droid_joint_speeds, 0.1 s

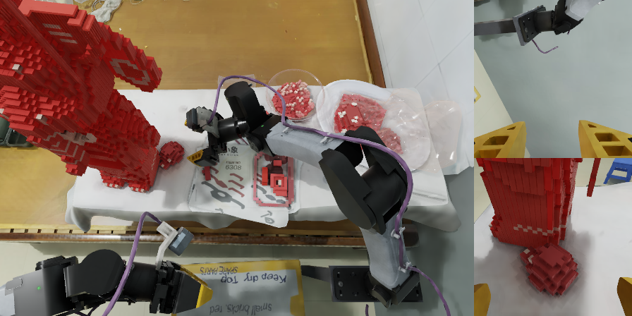R joints 40 132 84 12 -51 -30, 340 132 78, -11 93 -36, 99 12 0, 87. L joints -72 25 20 -16 26 -75, 5 72 196, -15 -93 -32, -14 -30 94, 35. Camera 61 15 747, 33 0 -94, 0 -100 0

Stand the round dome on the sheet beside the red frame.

[0.21, 0.35, 0.56, -0.49, 0.34, -0.10, 0.06, 0.00, 0.00, 0.00, 0.00, 0.00, 0.00, 0.62]
